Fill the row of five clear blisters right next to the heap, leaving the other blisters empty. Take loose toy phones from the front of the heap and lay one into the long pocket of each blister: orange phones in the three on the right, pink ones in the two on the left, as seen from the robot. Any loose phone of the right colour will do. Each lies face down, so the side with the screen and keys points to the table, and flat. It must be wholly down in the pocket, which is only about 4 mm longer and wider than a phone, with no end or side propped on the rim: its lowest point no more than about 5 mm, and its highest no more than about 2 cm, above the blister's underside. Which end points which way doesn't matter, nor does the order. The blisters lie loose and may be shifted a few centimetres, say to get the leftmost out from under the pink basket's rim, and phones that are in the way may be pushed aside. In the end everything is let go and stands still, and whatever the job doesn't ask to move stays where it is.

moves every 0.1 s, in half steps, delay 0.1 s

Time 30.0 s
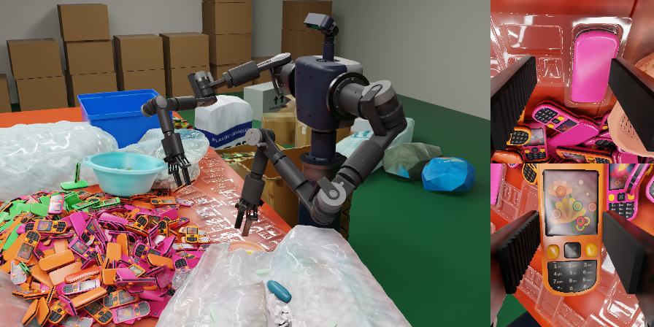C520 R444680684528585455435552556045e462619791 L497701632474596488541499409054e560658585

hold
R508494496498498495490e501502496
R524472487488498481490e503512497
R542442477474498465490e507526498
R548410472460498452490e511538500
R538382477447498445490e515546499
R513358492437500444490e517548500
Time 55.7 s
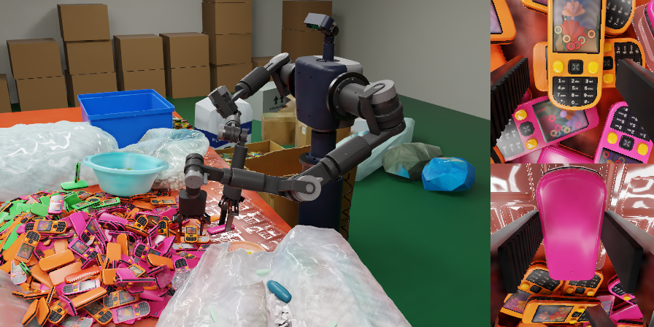C520 R483710656480596481546492411044e488626752 L454707639490592537599508508062e540649606

R500500500 L500500500
L495504496
L501496498
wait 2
L499498508498500499495
R500502500 L500494517497498501495
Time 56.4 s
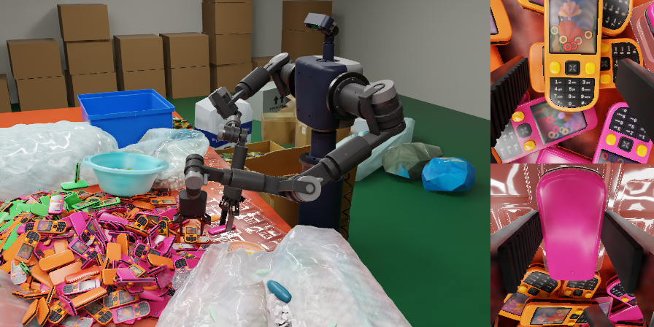C520 R483709656480596481546492411044e488627752 L454707639490592537599507508061e540649606

R501502498 L500492519
R503502499 L501492522
L502496513
R502502501 L500496513
R500502500498500499490 L500496513
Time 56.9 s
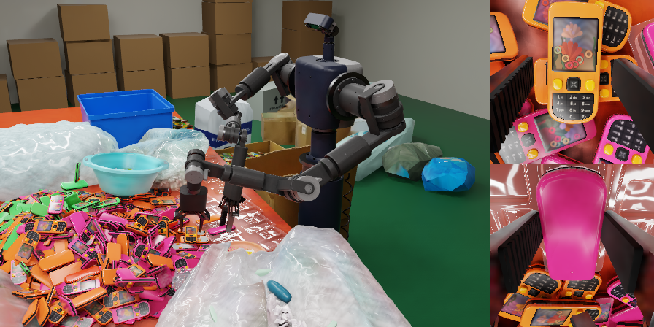C520 R483710656480596481546492411044e489628752 L453704643489593536599508509057e540650608

L499496515
R500504500 L500500513497500501500
L500504513
L500506511
L500508506
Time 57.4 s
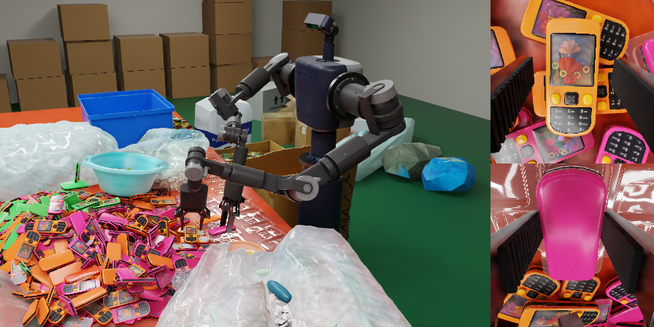C520 R483710655480596481546492412044e489628752 L454705646489593535599508509057e540650609

L501508504
R500502500 L499508504
R500502500498502499490 L499508504
L501508503
L501506503
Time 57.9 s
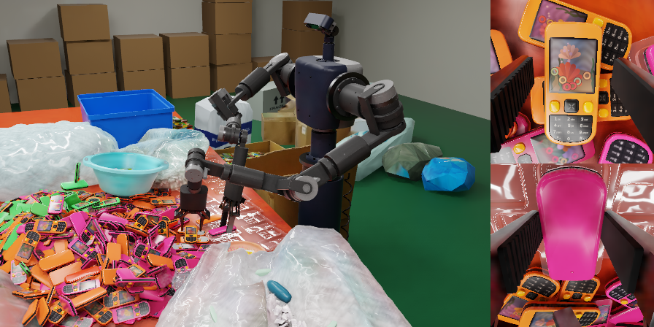C520 R483710655480596480545491411044e489629752 L453706647489593535599508509057e540650610

Re506510500 L499504502
R500500500e506512500 L499504502
R504502499 L499506502
L499506502
L501506503
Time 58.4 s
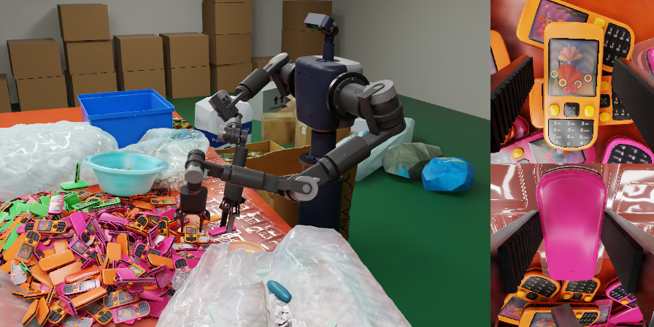C520 R483711655480596480545491411044e489630753 L453707647489593535599508509057e540651610

L502504501
R501500498 L501506503
L499506502
R502502501 L499504502
L501506503
